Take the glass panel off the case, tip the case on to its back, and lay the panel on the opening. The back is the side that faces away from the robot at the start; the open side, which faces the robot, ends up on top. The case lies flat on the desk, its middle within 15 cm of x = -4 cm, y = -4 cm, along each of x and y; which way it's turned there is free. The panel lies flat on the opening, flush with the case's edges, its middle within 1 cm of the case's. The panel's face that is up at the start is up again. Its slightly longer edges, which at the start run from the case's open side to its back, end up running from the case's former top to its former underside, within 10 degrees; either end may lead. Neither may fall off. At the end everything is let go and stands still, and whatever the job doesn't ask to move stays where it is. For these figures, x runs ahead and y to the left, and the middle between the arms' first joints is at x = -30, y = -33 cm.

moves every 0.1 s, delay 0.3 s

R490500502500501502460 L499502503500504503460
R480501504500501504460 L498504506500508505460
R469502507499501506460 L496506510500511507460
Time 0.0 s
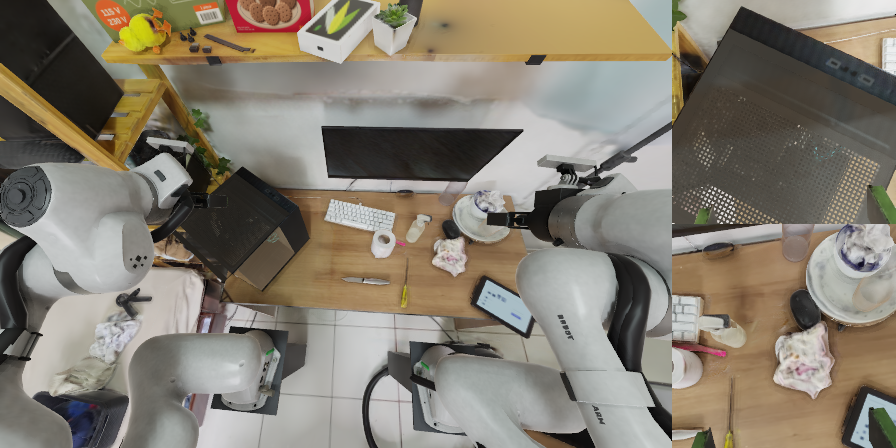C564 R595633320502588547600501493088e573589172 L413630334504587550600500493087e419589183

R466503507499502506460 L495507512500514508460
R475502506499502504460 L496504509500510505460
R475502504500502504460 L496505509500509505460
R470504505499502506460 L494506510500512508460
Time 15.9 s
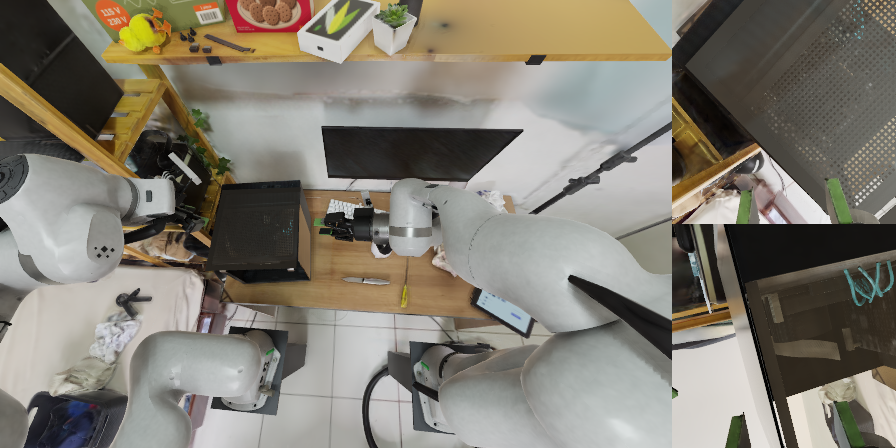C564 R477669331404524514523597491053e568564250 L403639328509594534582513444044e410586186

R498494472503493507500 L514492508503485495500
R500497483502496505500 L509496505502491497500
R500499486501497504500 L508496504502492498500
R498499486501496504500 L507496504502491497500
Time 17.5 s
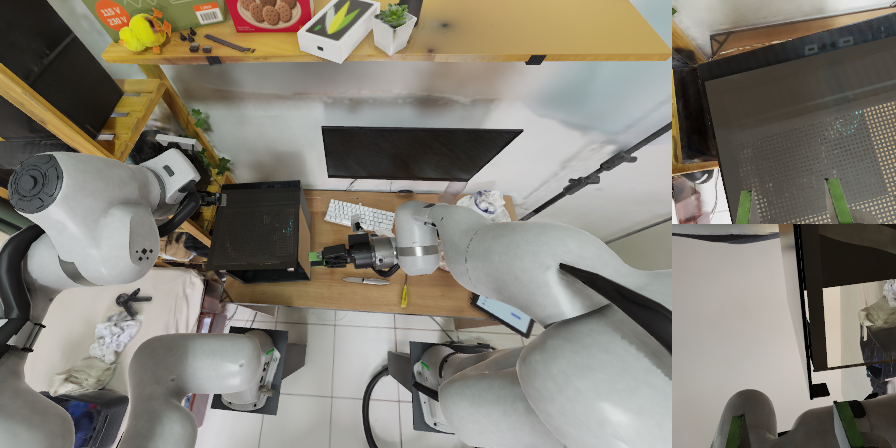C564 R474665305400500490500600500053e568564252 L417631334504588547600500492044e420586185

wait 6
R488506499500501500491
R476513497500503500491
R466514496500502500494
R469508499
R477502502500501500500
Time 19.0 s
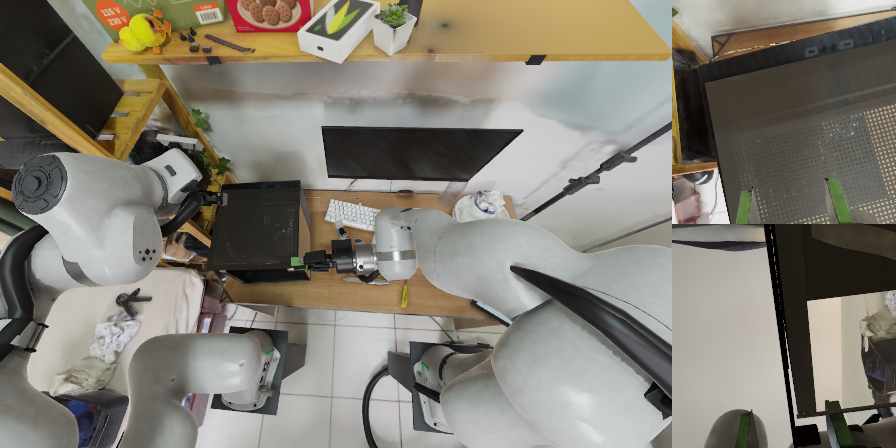C564 R461669303400500493500600500044e562566256 L417631335503588547600500493044e421586185

R496501500500500500460
R499500501500501500460
R499500501500500500460
R499501500500500500469
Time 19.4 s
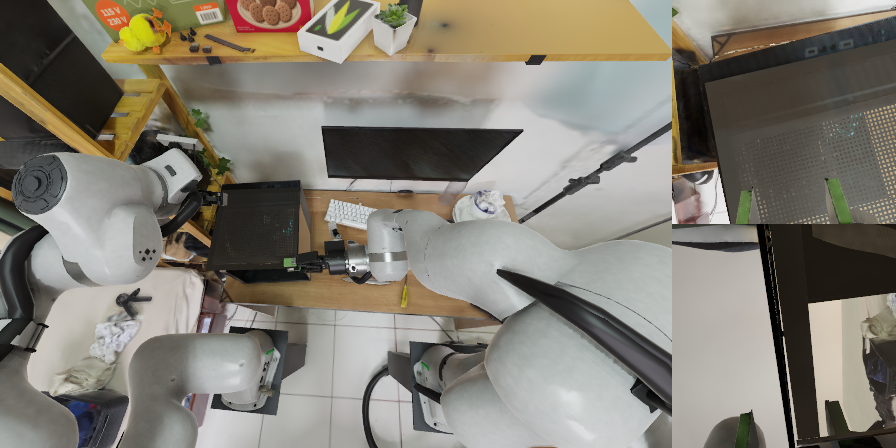C564 R456669303400500494500600500042e560567257 L417631335503588547600500493044e421586185

R499500499500500500479
R500500500500500500488
R500501500500500500495
R500501500500500500495
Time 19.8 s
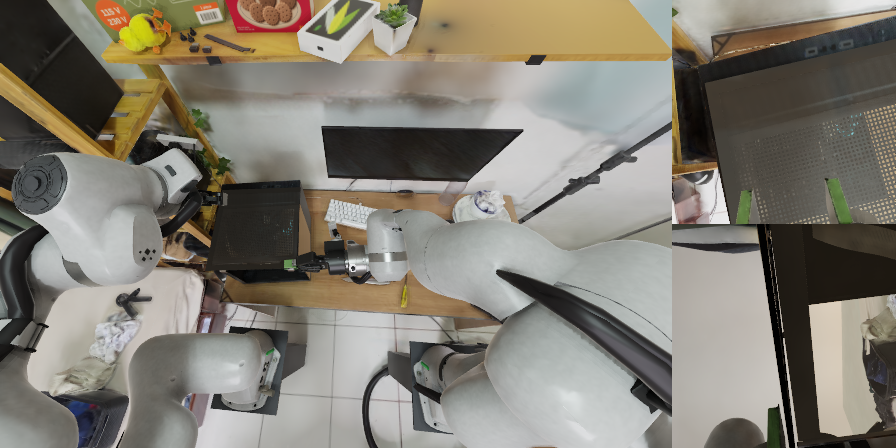C564 R456669303400500494500600500009e560567257 L417631335503588547600500493044e421586185

R500501500500500500495
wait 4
R500501498
R500501495
R500501493
R500501491
R501501493500500500515
R501501496500500499515
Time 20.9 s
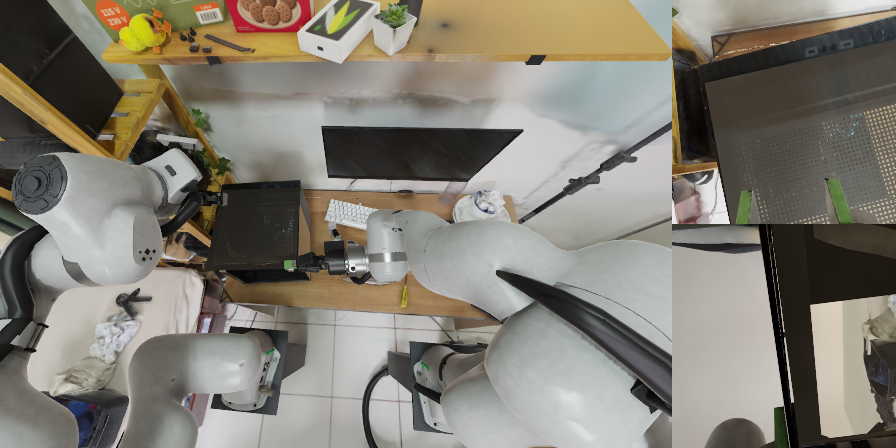C564 R456669302400499494499600500005e560567257 L417631335503588547600500493044e421586185

R501501498500500500513
R500497500
R500497500
hold
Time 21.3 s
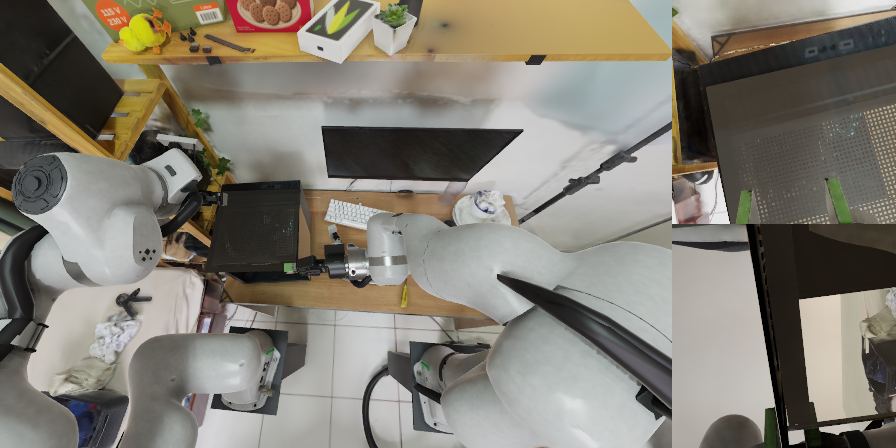C564 R456670300400500494500600500018e560567256 L417631335503588547600500493044e421586185

hold
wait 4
R500500503
R500500506
R499500506
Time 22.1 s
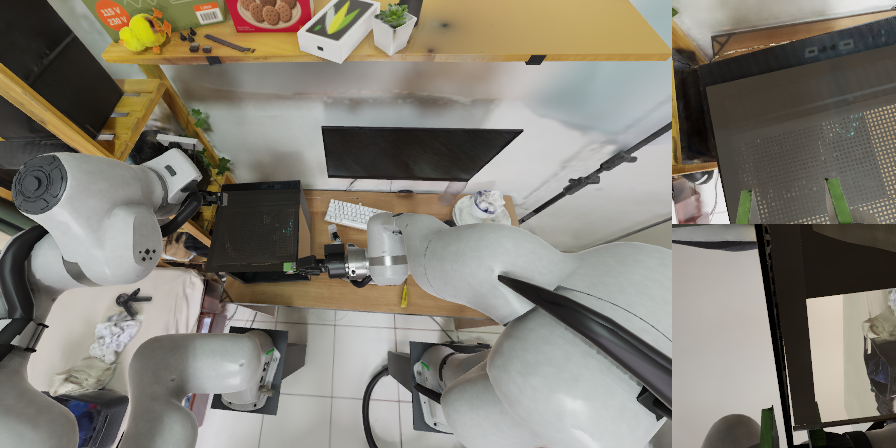C564 R456669301400499494499600500020e560567256 L417631335503588547600500493044e421586185

R499501503
hold
hold
hold
R500501500500499499481
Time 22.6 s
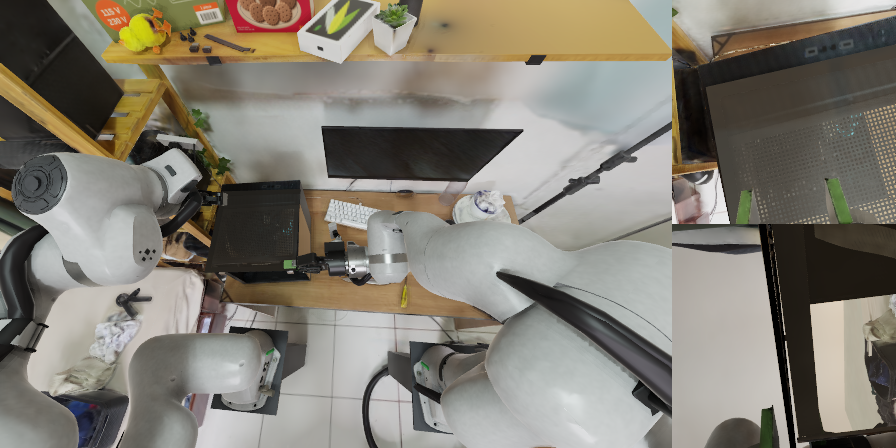C564 R456669302400499495499600500020e560567257 L417631335503588547600500493044e421586185

R500501500500499499481
R500501500500500500484
R500500500500500500494
R500501500500500500495
R500501500500500500495
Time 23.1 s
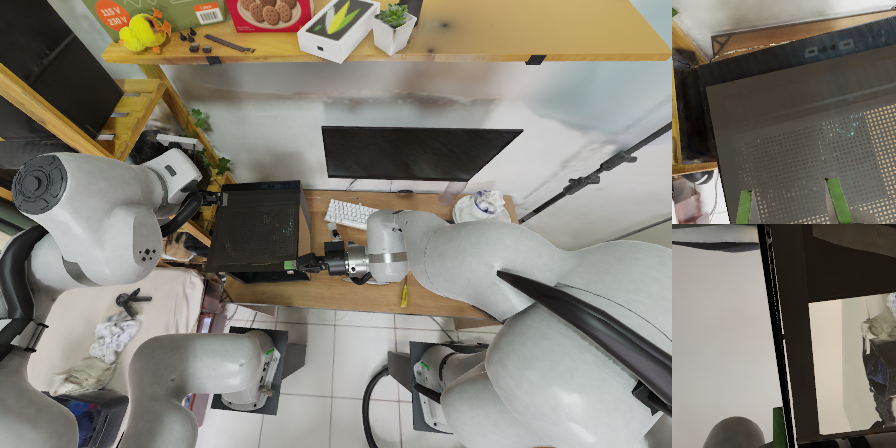C564 R456669302400500494500600500006e560567257 L417631335503588547600500493044e421586185

R500501500500500500495
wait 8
R501493500
R502484500500498500495
R509472501500497500495
R515463502500496500495
R513472502
R517475502501498502495
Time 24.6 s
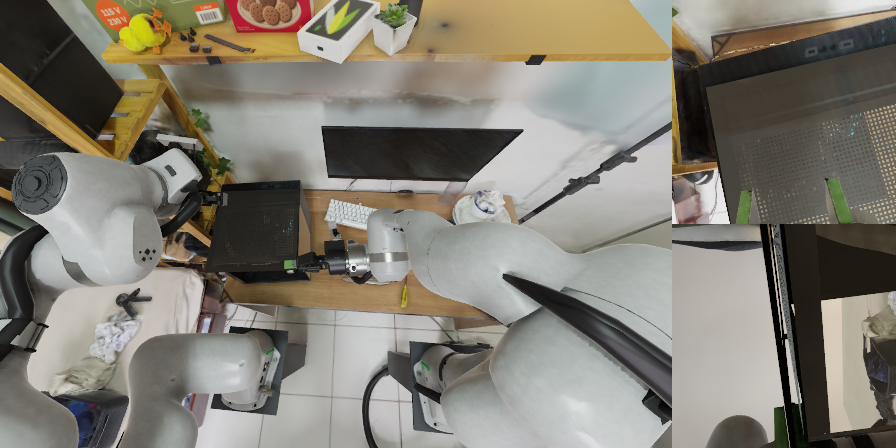C564 R457666302400500492500600500005e562566255 L417631335503588547600500493044e421586185

R523478502501498502495
R532472504500498502495
R521475502
R519481499
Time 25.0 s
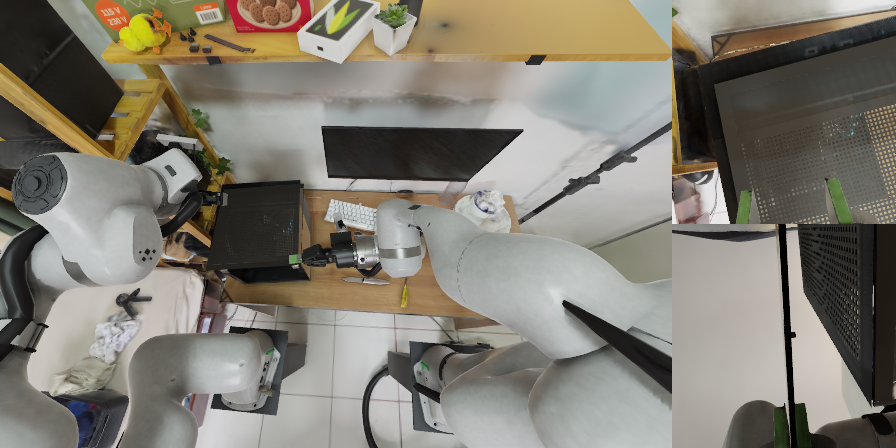C564 R463658304401501489501600500005e567563246 L417631335503588547600500493044e421586185

R525485500
R536479503501499502495
R525481502
R521485498
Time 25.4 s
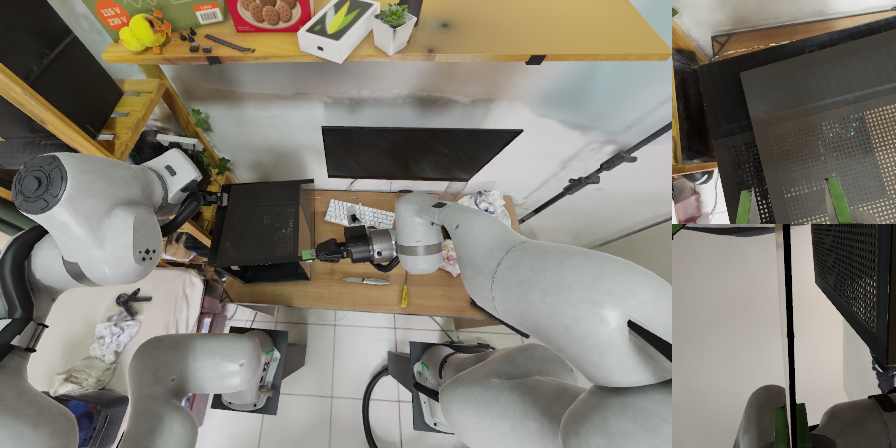C564 R473652305401502488502600499005e572562239 L417631335503588547600500493044e421586185

R526487499
R538483502
R526484501
R521487498 L507500498500500503500
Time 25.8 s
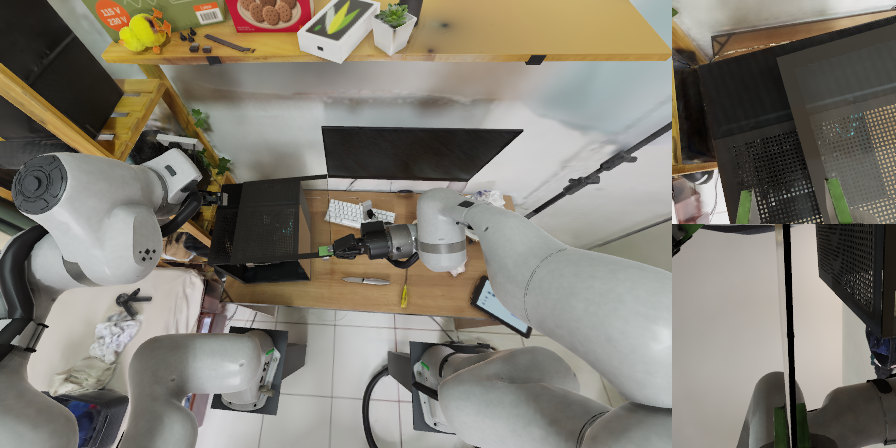C564 R484648306401502487502600499005e576562234 L417631335503588547600500493044e421587185

R525488498501500502495 L514500495501500506500
R538485501 L519500493501499507500
R527486499 L511500495501499504500
R522489496500499501495 L514500494500500506500
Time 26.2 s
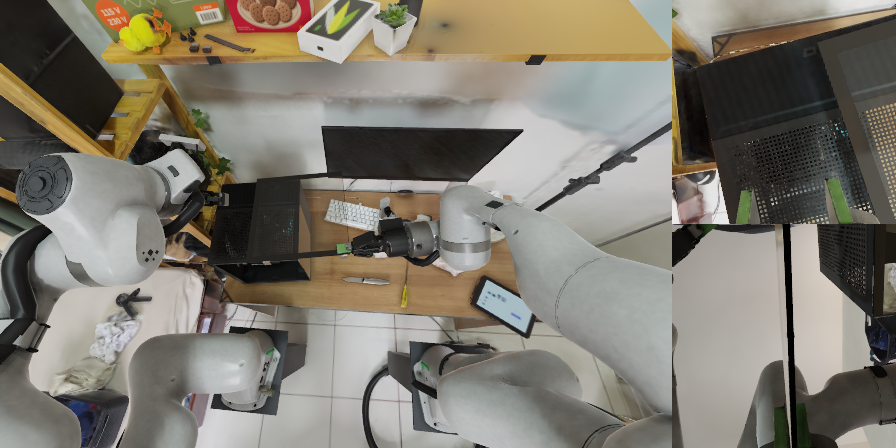C564 R496646306401501488502600499005e579562230 L419631334501588547600503492044e421587184

R526489498 L520501492501501510500
R538486500501502502495 L528502488502500513500
R526486500 L517502492501500508500
R521489497 L513503492501500507500
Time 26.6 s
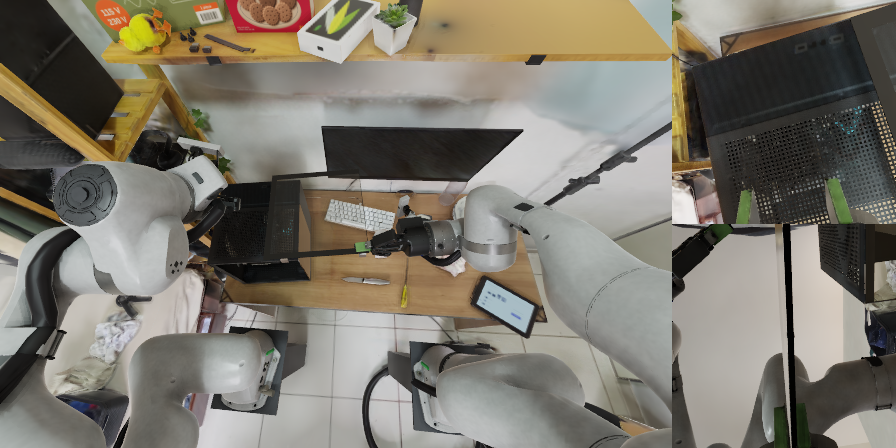C564 R508644307401501489501600499005e581562226 L425631332493587548599513492044e424590182

R526491496 L516503491501500509500
R539488499500501502495 L522505487502500512500
R527489500 L514503491501500508500
R521490497501500501495 L511504492501500507500
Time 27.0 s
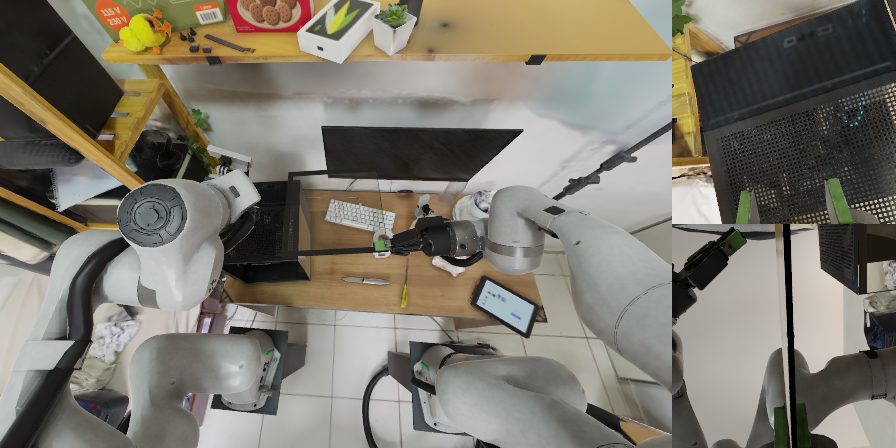C564 R520642307400501491501600500005e583562223 L433632328481584550596527492044e426594178

R526491497 L513506490501500510500
R539488498501502502495 L518508486502500512500
R527489499 L511504490501500507500
R521492497 L508505491501501507500
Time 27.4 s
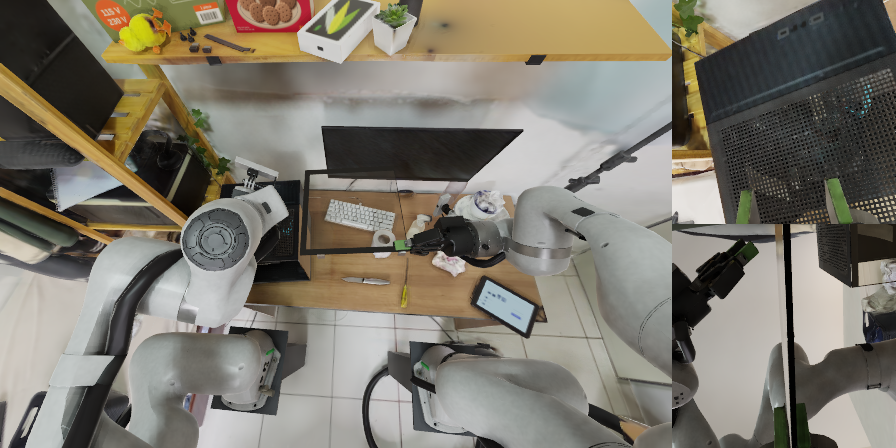C564 R531641307400501492501600499005e584562223 L439634324470580552591540492044e427598176

R525492497501500501495 L510508489501501510500
R539490498 L514510486502500512500
R527489497 L509505490502500507500
R522491496501500501495 L506506492502500507500
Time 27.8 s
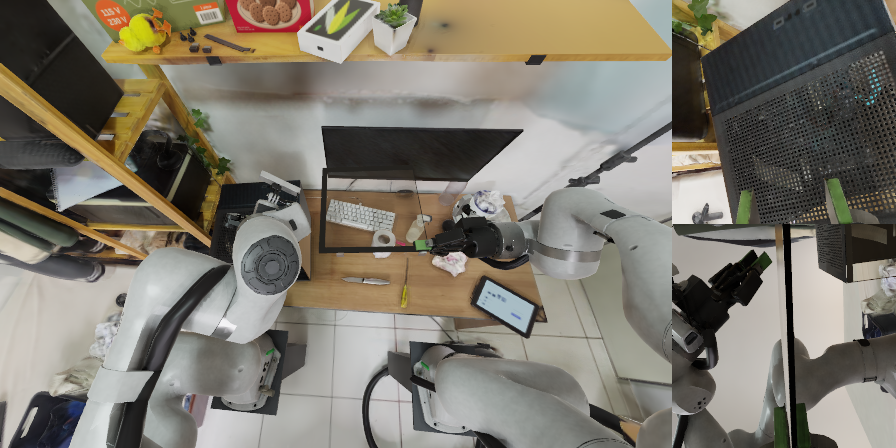C564 R543639306400501494501600499005e585563223 L444637320460575553585552491044e427601174

R525493498 L507509489502501510500
R538491497501502502495 L510512486502501512500
R527490497 L507506490501500507500
R522492496501501501495 L505507492501500507500
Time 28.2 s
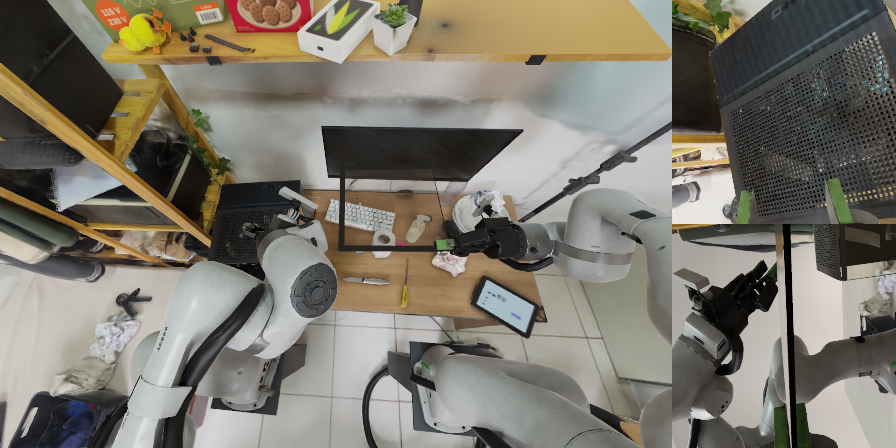C564 R555638306400501497501600499005e586562225 L447640316450567555577563492044e427604172

R526492496 L506510491502501510500
R538490495501502502495e504500514 L507513488502501512500
R526491497501501502495 L505508491501500507500
R521494497502501501495 L504508493501500507500
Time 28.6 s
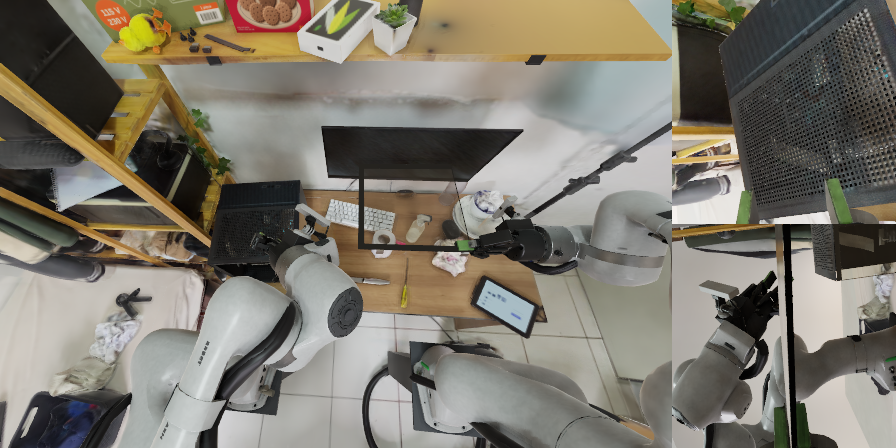C564 R567638305400501500501600499005e588562229 L449644312442559556567574493044e427606171

R525492496502501501495 L504511492501501510500
R538490495501503502495 L504515489503501512500
R526491496 L504509492502501507500
R521493496501500501495 L502512492501501509500e500493504
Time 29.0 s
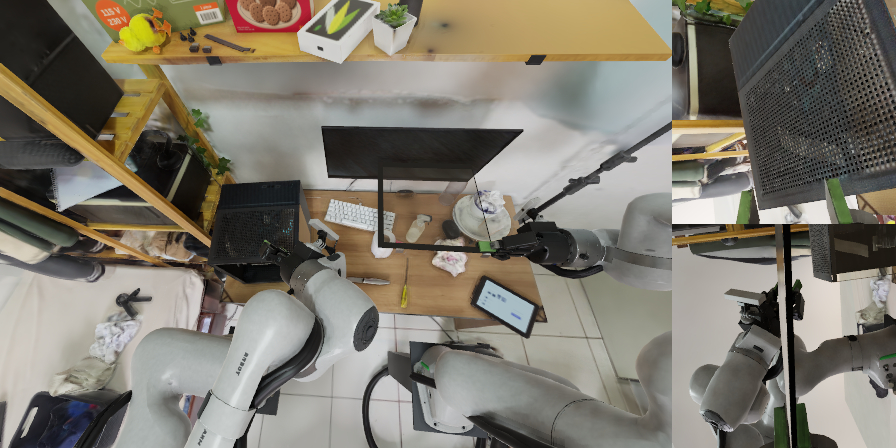C564 R579637304400501503501600499005e590563234 L450648308435549557556582494044e427606171

R526493496501501501495 L501517490501501514500e505490505
R527492496 L502515491503501512500
R511491497 L502514493503501511500
R495493498502498501495 L500516494502501514500
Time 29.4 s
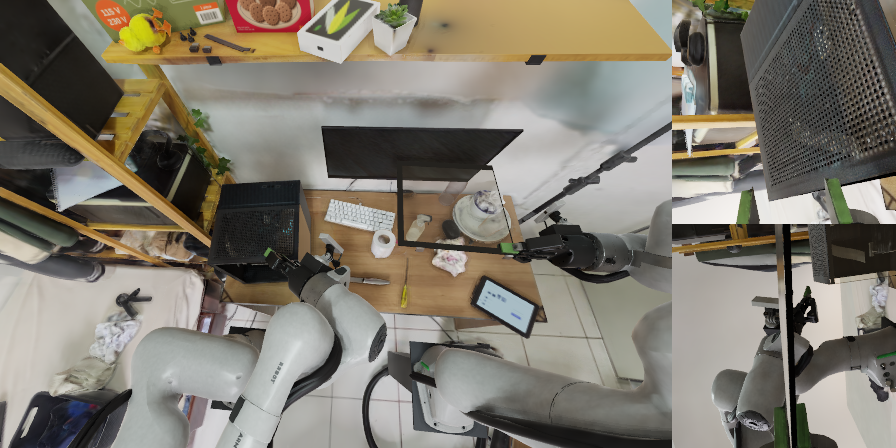C564 R591636303400501506501600499005e592563240 L451654305428537559543590494044e428606171

R496494499 L501515496502501511500
R500494499 L501512499502500508500
R500493498 L500510499501500508500
R499493499 L499513498502501510500
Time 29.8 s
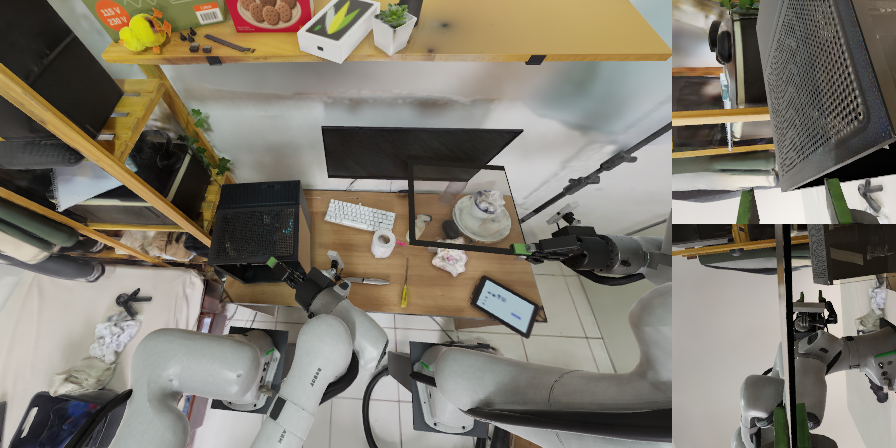C564 R596636303400501507501600499005e594564243 L450661302423521561524597497044e432605172

R499495499 L502509498501501508500
R500497500 L502504499500501504500
L502504499501501503500
L501505500501501504500
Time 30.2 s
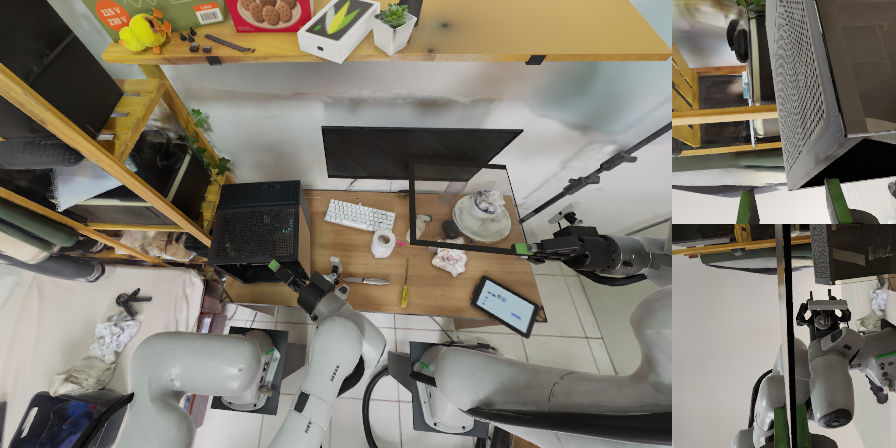C564 R596635302400501507501600500005e594564242 L448665302421510561511599499044e438606172

L500507500501501505500
L501506501501501505500
L502506501501501504500
L502504500e507497504
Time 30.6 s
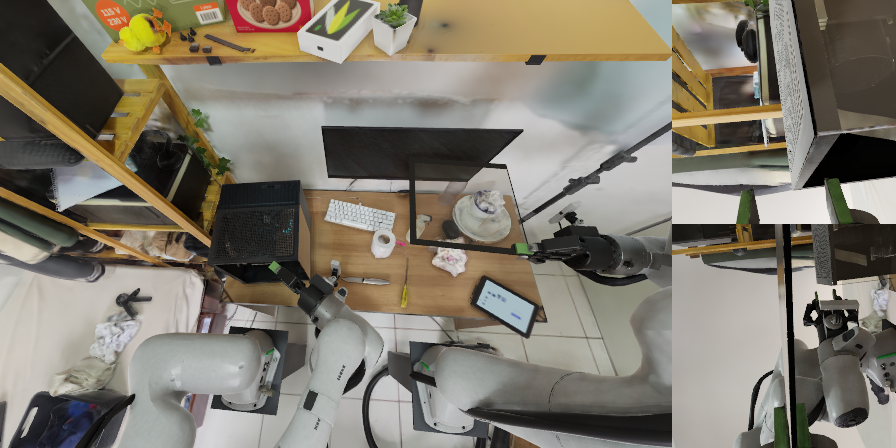C564 R596634302400500507500600500005e594564242 L448667301421504562505600499044e441607173

L503502500
L504500500
L504499500
L503499500
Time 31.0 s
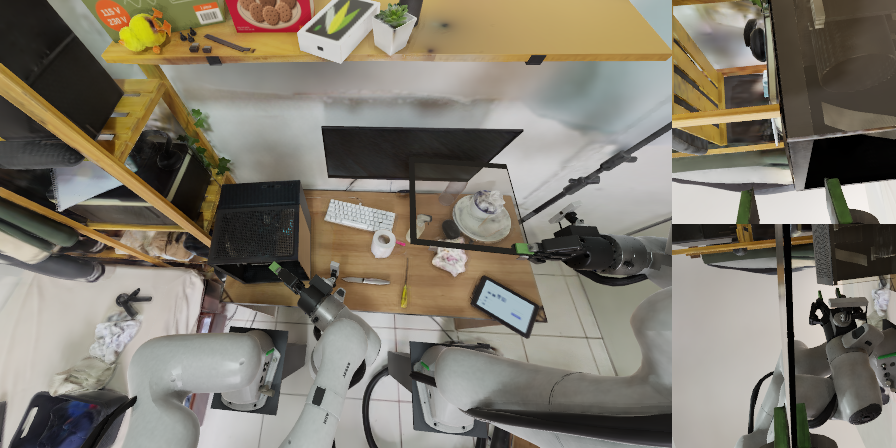C564 R596634302400500507500600500005e594564242 L447669302421500562500600500044e444609173

L503499500
L502500499
hold
hold
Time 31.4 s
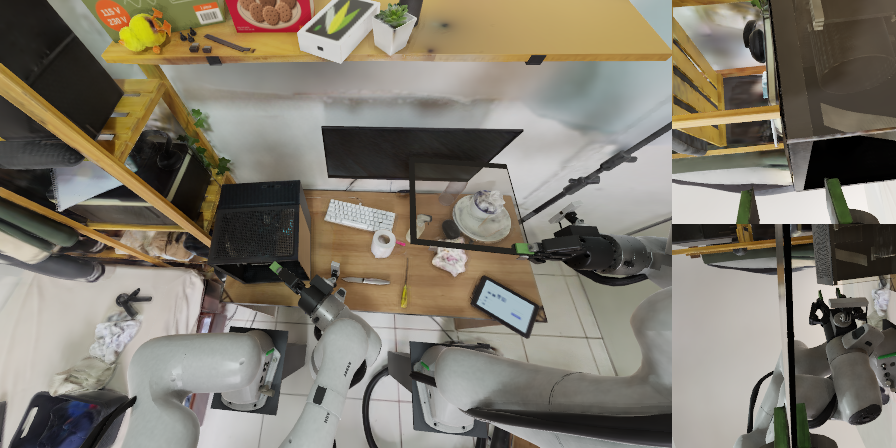C564 R596634302400500507500600500005e594564242 L447669302421500562500600500044e445608174

hold
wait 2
L492501509500500500482
L486502518500499500482
L488503517500499500486
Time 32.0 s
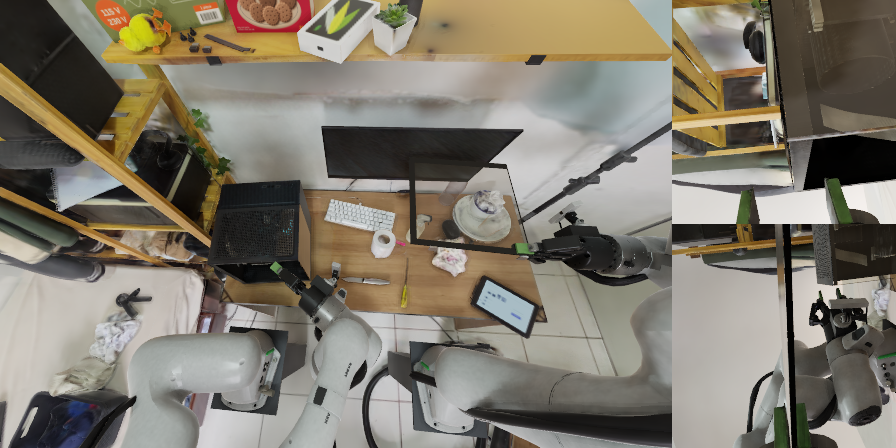C564 R596634302400500507500600500005e594564242 L448669302422500562500600500044e445607174

L491501514500500500495
L493500510
L488500511
L491501511
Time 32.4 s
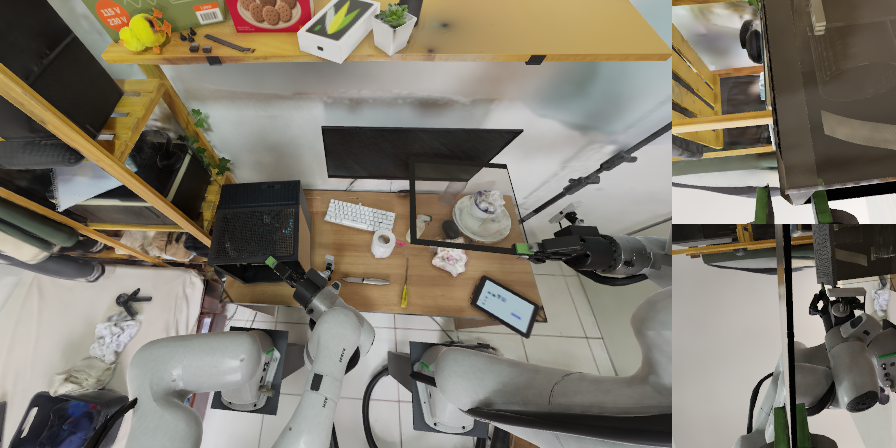C564 R596634302400500507500600500005e594564242 L443670307421500561500600500026e448608175

L495500508
L496500506
L495500505
L495500506e507500503
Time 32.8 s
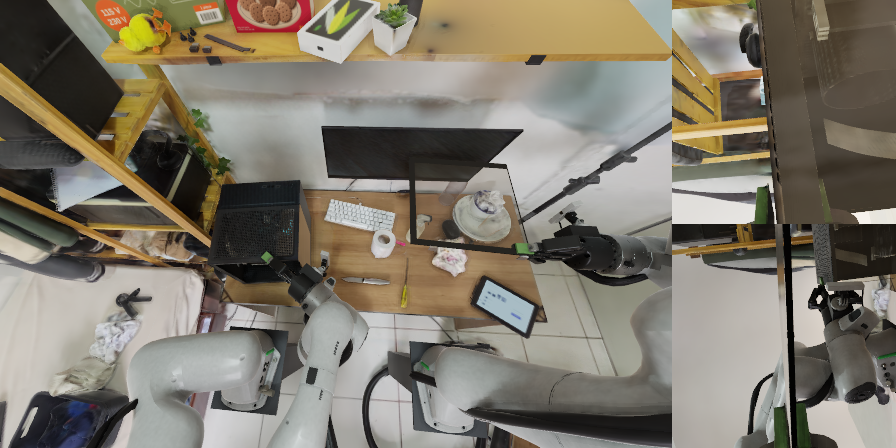C564 R596634302400500507500600500005e594564242 L440670310421500562500600500026e449608175

L495500507e508499504
L495500507500499500500
L496501505
L498501503500500500474
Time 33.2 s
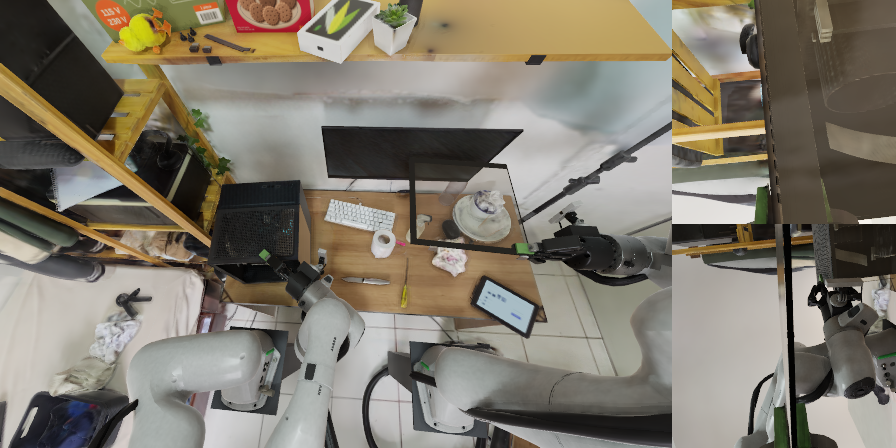C564 R596634302400500507500600500005e594564242 L438670312421500562500600500026e451609175

L500500501500500500474
L500500500500500500477
L500500500500500500487
L500500500500500500495
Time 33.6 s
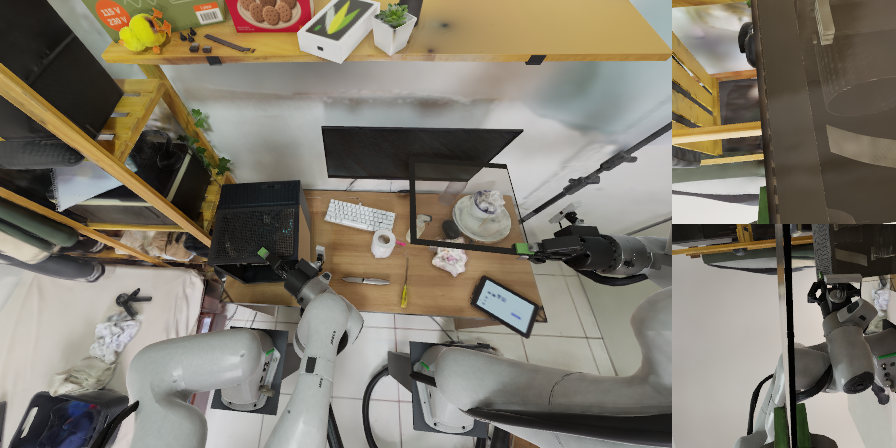C564 R596634302400500507500600500005e594564242 L436670313421500561500600500018e453608177

L500500500500500500495
L500500500500500500495
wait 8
L500496504498500500495
L500493507497500500495
L500486513495500500495
L500481516494501500495
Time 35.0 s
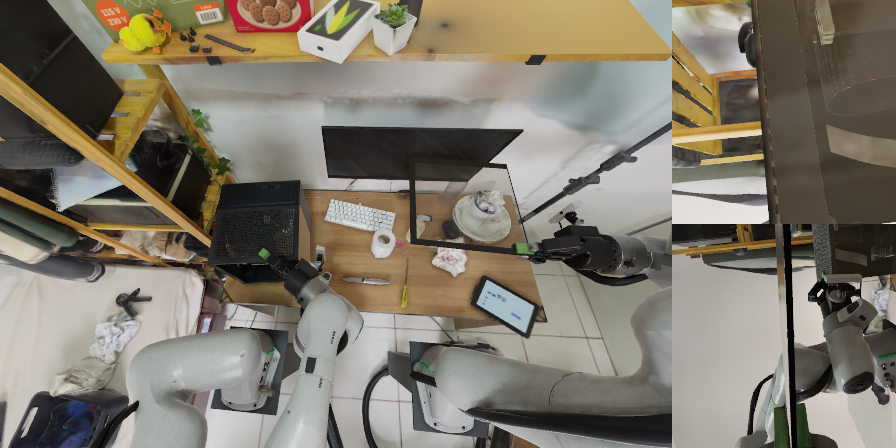C564 R596634302400500507500600500005e594564242 L436670313421500561500600500005e453608177

L504475505491501500495
L507472491489500501495
L510471476488500502495
L509473471488501501494
